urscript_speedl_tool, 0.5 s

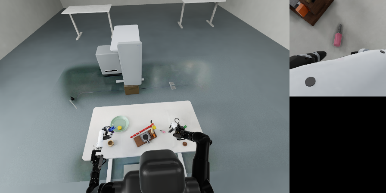R 217 1163 551, -59 80 10, 39 18 90, 42, tips -27 112 188, -31 176 207, -38 125 157, -59 130 148, -79 136 140. L -308 992 481, 82 -4 57, -53 -42 74, 26, tips 10 116 196, 12 177 203, 23 127 151, 45 133 146, 66 138 140. Camera 1238, -2 76 65, 100 2 0

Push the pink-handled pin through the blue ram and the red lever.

speedl(in_tool([-0.010, 0.001, 0.047, 0.00, 0.00, 0.00]), a=5) # right
rq_move(148) # right
set_thumb([0.000, 0.000, 0.000]) # right
set_index([0.000, 0.000, 0.000]) # right
set_middle([0.000, 0.000, 0.000]) # right
set_ring([0.000, 0.000, 0.000]) # right
set_little([0.000, 0.000, 0.000]) # right
speedl(in_tool([0.000, 0.000, 0.000, 0.00, 0.00, 0.00]), a=5) # left
rq_move(255) # left
set_thumb([0.000, 0.000, 0.000]) # left
set_index([0.000, 0.000, 0.000]) # left
set_middle([0.000, 0.000, 0.000]) # left
set_ring([0.000, 0.000, 0.000]) # left
set_little([0.000, 0.000, 0.000]) # left
